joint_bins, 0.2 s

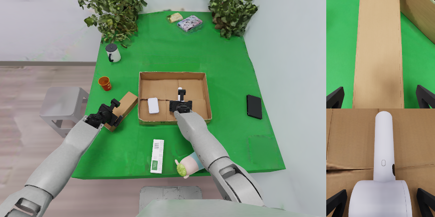R joints -14 2 22 52 -22 -21 -22, 651 -48 40, 67 -2 -75, -4 -100 -1, 89. L joints 2 39 -26 -78 12 23 15, 563 339 95, 60 -20 -78, -56 -80 -23, 89. Torso joints -65. Base. Head 0 63. Camera 161 60 946, 45 0 -89, 0 -100 0

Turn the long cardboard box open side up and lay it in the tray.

128 128 128 128 128 128 128 253 131 127 126 133 126 125 130 255 128 128 128 128 128 128
